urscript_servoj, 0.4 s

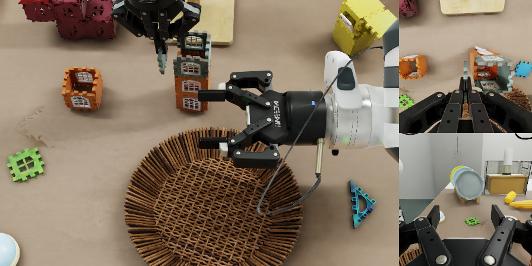R joints 3 6 14 -139 103 100 -147, 413 16 187, -5 100 0, 100 5 0, 72. L joints -11 17 -22 -98 4 114 -27, 564 83 154, 0 -4 -100, -7 -100 4, 6. Camera -7 2 867, 50 2 -86, 4 -100 0
servoj([0.0575, 0.1009, 0.2476, -2.4327, 1.7925, 1.7506, -2.5652]) # right
rq_move(46) # right
servoj([-0.1849, 0.2926, -0.3839, -1.7122, 0.0744, 1.9920, -0.4770]) # left
rq_move(238) # left

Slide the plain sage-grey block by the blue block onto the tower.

rq_move(44) # right
servoj([-0.2060, 0.3337, -0.3799, -1.6666, 0.0966, 1.9799, -0.5046]) # left
rq_move(255) # left
